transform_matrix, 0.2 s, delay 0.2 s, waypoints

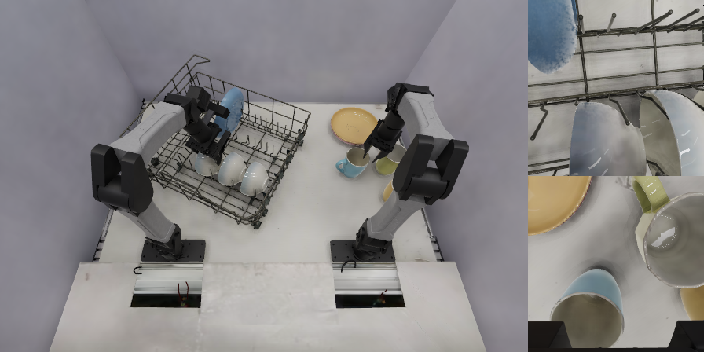R 280 -341 139, 3 -1 -100, -62 -79 -1, 29. L 278 197 136, 15 -26 -95, -53 -84 14, 74. Camera -191 10 855, 49 0 -87, 0 -100 0
right matrix: 0.787 -0.616 0.031 0.280 -0.616 -0.787 -0.011 -0.341 0.031 -0.011 -0.999 0.139; gripper: 0.029
left matrix: 0.836 -0.527 0.154 0.278 -0.481 -0.838 -0.257 0.197 0.265 0.141 -0.954 0.136; gripper: 0.074

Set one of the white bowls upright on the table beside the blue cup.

right matrix: 0.788 -0.615 0.031 0.280 -0.614 -0.789 -0.022 -0.343 0.038 -0.002 -0.999 0.155; gripper: 0.028
left matrix: 0.842 -0.521 0.140 0.284 -0.482 -0.843 -0.240 0.196 0.243 0.135 -0.961 0.122
